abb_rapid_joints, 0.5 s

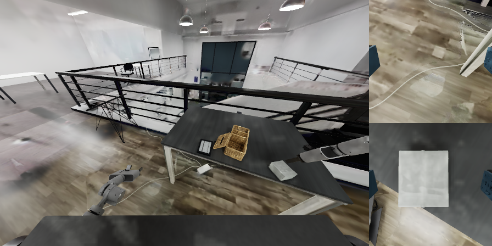R joints -88 27 133 -104 72 113 -13, 412 -635 152, 40 7 -92, 17 -99 0, 94. L joints -81 -91 105 -97 19 43 -22, 519 407 -115, 74 -1 -67, 0 -100 1, 94. Torso joints 142. Base. Camera 54 -1 670, 81 1 -58, 0 -100 -1
T_ROB_R: MoveAbsJ [-87.8,27.4,132.6,-103.7,72.0,113.2,-13.3], vmax, fine, tool0;
T_ROB_R: g_MoveTo 94.0;
T_ROB_L: MoveAbsJ [-80.9,-91.1,104.7,-97.4,18.5,42.8,-21.5], vmax, fine, tool0;
T_ROB_L: g_MoveTo 94.0;
Set_torso [142.0];
Set_base [0.0,0.0,0.0];

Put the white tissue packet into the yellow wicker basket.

T_ROB_R: MoveAbsJ [-89.4,30.8,129.1,-104.0,68.7,108.3,-13.8], vmax, fine, tool0;
Set_base [0.1,0.0,0.0];
